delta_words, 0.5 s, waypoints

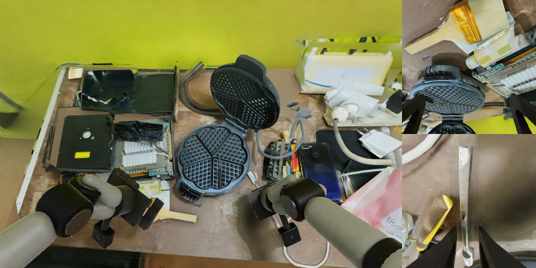R 101 759 158, -10 97 24, -92 0 -39, 23. L -188 643 146, 22 92 31, -80 0 60, 89. Camera 773, -8 90 42, 100 9 0

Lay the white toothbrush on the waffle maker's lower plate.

R close 2 L left 1 up 1 near 2 tipnear 1 open 1
